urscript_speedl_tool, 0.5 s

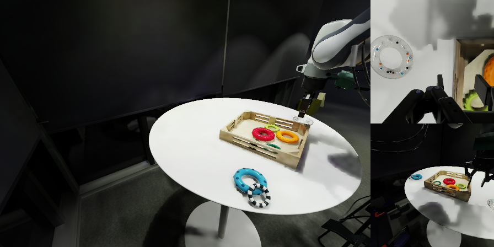R 520 307 616, 1 100 2, -69 2 -73, 47. Camera 403, -2 48 88, 100 4 0

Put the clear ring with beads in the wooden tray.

speedl(in_tool([0.011, -0.088, 0.015, 0.00, 0.00, 0.03]), a=5)
rq_move(120)
